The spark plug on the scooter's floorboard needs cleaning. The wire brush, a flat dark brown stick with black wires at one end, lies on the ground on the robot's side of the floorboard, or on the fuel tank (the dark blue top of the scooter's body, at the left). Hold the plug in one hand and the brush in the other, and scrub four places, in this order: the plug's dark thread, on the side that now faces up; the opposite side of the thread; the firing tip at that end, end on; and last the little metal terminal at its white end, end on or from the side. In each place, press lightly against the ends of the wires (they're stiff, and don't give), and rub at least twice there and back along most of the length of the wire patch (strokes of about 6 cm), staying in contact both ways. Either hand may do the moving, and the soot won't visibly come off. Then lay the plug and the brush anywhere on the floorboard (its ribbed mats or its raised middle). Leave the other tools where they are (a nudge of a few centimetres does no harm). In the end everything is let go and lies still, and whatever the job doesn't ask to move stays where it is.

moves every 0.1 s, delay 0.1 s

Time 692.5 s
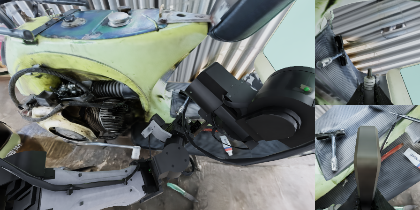C552 R542578305524577559573525437011 L517589313528506596535406495011

L500496499
L500497499
L500498499
hold
hold
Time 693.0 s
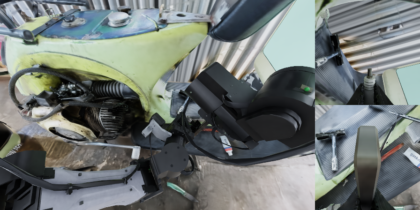C552 R542578305523577559573526437011 L517588313529504595531405494011

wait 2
L493497504
L487495509
L478499509500499505490
L469504508500497510490
R504501498 L459520500498495518490
R508502497497501497490 L453536494497493525490
R510503496497501496490 L453542494496491527490
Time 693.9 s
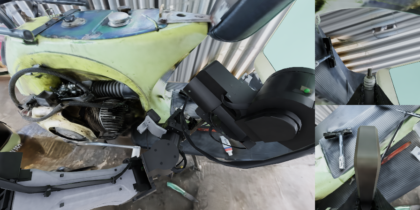C552 R539577306520577561573530439011 L514584313533501594529405491011

R509503496497500496490 L449546494496489529490
R508503496497500496490 L447545493497488530490
R507503496498500496490 L450541495497487528490
R505503496498499496490 L458533501504489546490
R504503497499498497490 L464526505512492564490
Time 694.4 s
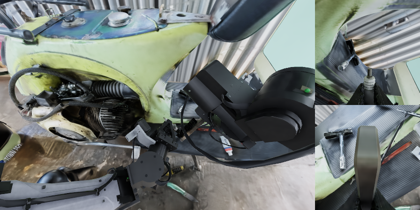C552 R539577307520577561573530439011 L506592308534508594546412491011

R502503498500497498490 L466524506517494582490
R499503498501496498490 L466524506520496591490
R497503498502495499490 L466524506521496595490
R496504496502494498490 L466524506521497597490
R496504496503493498490 L466524506522497597490
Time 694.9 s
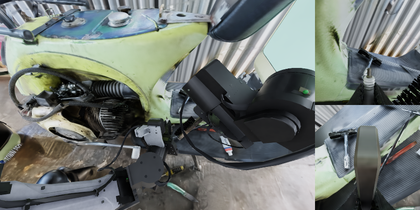C552 R537577307517575563573533441011 L506591308533508594591473470011

R496502496504493499490 L467524506522497598490
R497501497504494499490 L467525506522497599490
R497500497504494499490 L467525506522497599490
R497500497504494499490 L467525506522497598490
R498501497503495498490 L467525506522497598490
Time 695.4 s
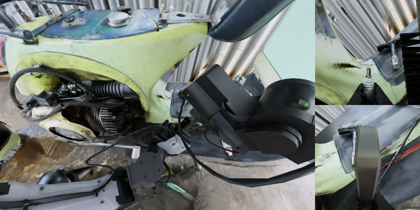C552 R534577308512573567575537446011 L506591307533508594573561469011

R500501497502496498490 L469527503517495582490
R502501497502497498490 L471529501511493564490
R504502496501497497490 L472530501506491547490
R505503496501497497490 L472532501504490539490
R505503496500497497490 L472533502503489535490
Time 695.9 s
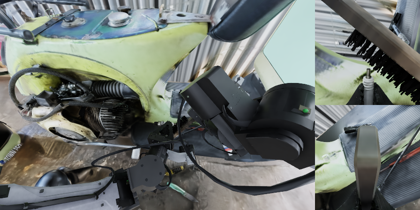C552 R532577308509571570576540449011 L508591306534508594507599489011

R505503495500498497490 L472534503502489532490
R504502496500498497490 L472535503502489529490
R503501498 L472535504501488527490
R503501499 L471534505500488523490
L469532507499487520490
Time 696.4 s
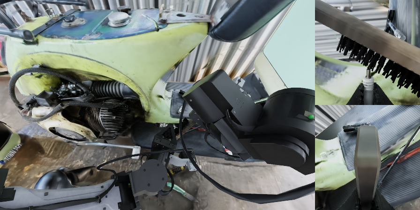C552 R533577307508571570578539451011 L509593303535508593489599495011

L469531508499487518490
L469531508498487517490
L469531508498487516490
L470529508498488515490
L476521506498490512490
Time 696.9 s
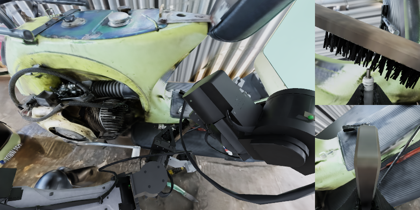C552 R533577307508571570579538452011 L508595303533510594483598496011

L483510506499492507490
L489503505500494503490
L494501503500496501490
L497500501
hold
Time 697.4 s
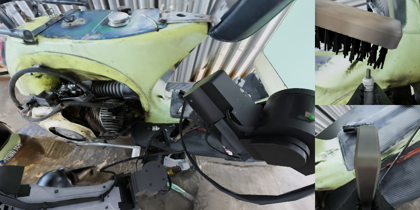C552 R533577307508571570579538452011 L502601305523514596473596493011

hold
L502499500
L502499500
L502499500
L502499500
L502499500
L502499500
L502499500
L506499498501504505490
L511499496502506511490
L514497495503508516490
L516494494504509518490
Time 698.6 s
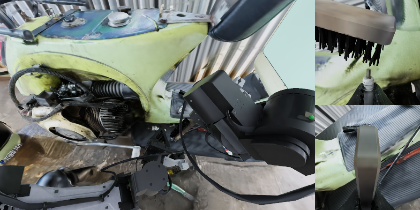C552 R533577307509571570579538452011 L501601305522514597470595493011

L518494494504510518490
L519495493503510517490
L517492494503508511490
L516488497503506505490
L519478500504505500490
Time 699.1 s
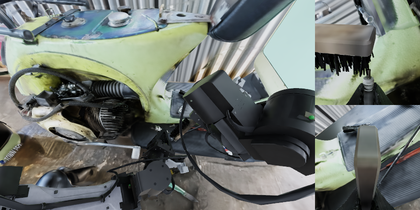C552 R533577307509571570579538452011 L504602304524517596450587498011

L524469502505505498490
L528463503506505497490
L529460504506505497490
L524467502505505498490
L520474501504504498490
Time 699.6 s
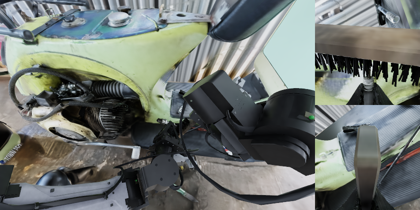C552 R533577307509571570579538452011 L510592307526510596453588503011

L514485498502504500490
L512490497502504500490
L510493497501504501490
L510493497501504500490
L509493497501504500490
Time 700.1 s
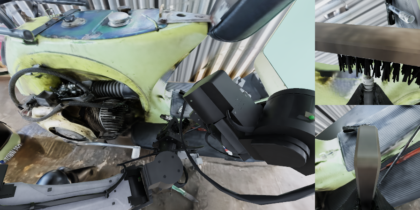C552 R533577307509571570579538452011 L512589308526508596454589505011

L510492497501504500490
L509493497501504500490
L507495497501503499490
L504497497
L501498498
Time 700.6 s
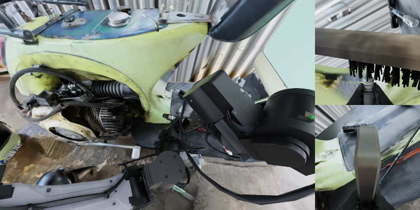C552 R533577307509571570579538452011 L514587307528508596454588507011

L501498499
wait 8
L493510497499500500490
L488518495498499501490
L486521495497499502490
L484526495496499503490
